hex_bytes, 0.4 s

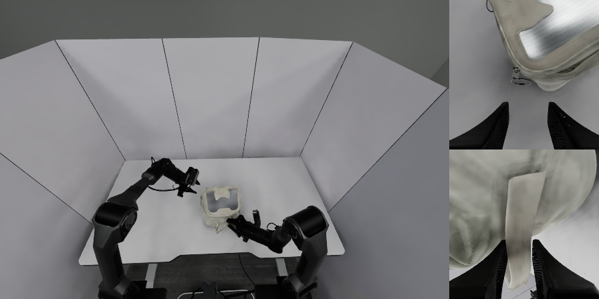R 37 821 331, -79 38 48, 21 90 -37, 24. L -131 753 475, 54 84 7, -28 25 -92, 39. Camera 904, 1 71 70, 100 -1 0

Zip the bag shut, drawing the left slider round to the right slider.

7F68007FC7FB7FA801DCE8067E88287E484282B998
